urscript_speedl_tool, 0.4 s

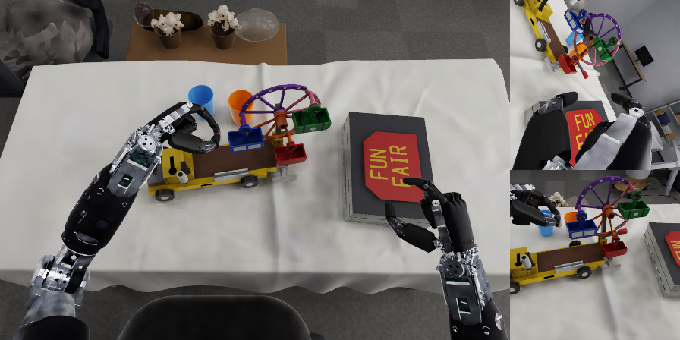R 257 571 213, -60 22 77, 37 -77 52, 47, tips 28 6 146, 17 74 142, 2 26 75, -14 30 76, -32 34 79. L -73 570 342, 85 50 15, -16 -2 99, 12, tips -16 31 138, -5 67 135, 6 33 70, 22 35 69, 39 39 69. Camera 772, 0 91 42, 100 0 0

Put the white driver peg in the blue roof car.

speedl(in_tool([0.000, 0.000, 0.000, 0.00, 0.00, 0.00]), a=5) # right
rq_move(126) # right
set_thumb([0.000, 0.000, 0.000]) # right
set_index([0.000, 0.000, 0.000]) # right
set_middle([0.000, 0.000, 0.000]) # right
set_ring([0.000, 0.000, 0.000]) # right
set_little([0.000, 0.000, 0.000]) # right
speedl(in_tool([-0.014, -0.004, 0.025, 0.01, 0.00, 0.03]), a=5) # left
rq_move(255) # left
set_thumb([0.000, 0.000, 0.000]) # left
set_index([0.000, 0.000, 0.000]) # left
set_middle([0.000, 0.000, 0.000]) # left
set_ring([0.000, 0.000, 0.000]) # left
set_little([0.000, 0.000, 0.000]) # left
